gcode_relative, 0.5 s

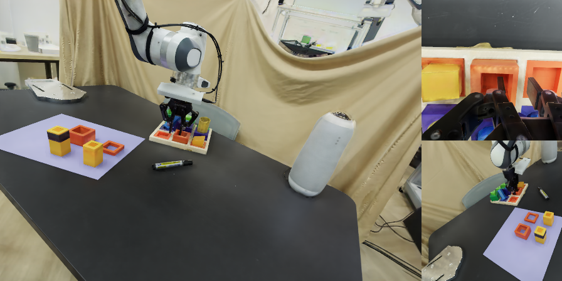R 709 122 46, -1 1 -100, -52 85 1, 32. Camera 174 -325 372, 79 44 -43, 56 -79 23

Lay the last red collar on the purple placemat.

G91 G1 X-3.7 Y-1.3 Z-2.8 A-0.2 B0.7 C-0.2 S32.5
